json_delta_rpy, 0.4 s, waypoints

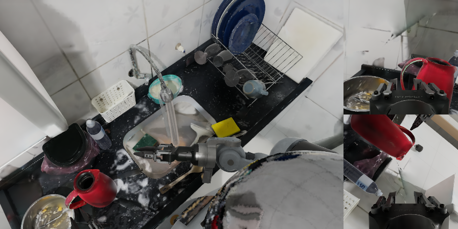R 333 -12 270, 69 72 -1, -44 43 79, 39. L 329 258 171, 99 3 -17, 6 -98 19, 37. Camera 85 62 985, 35 -30 -89, -66 -75 0

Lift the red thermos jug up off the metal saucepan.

{"right": {"position": {"x": -0.1, "y": 0.0, "z": -0.3}}, "left": {"position": {"x": -9.2, "y": 16.2, "z": 16.5}, "rotation": {"roll": 7.6, "pitch": -2.1, "yaw": -24.1}, "grip": 0.43}}
